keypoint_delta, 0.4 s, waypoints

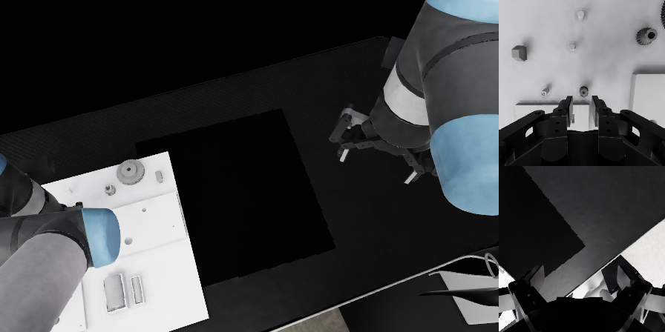R 180 473 235, 1 100 -3, 93 -1 -38, 85. L -369 716 210, 0 100 0, 95 0 30, 24. Camera 775, 0 90 44, 100 0 0

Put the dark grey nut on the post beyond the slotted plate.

R500500500 L500501507501500502501500502
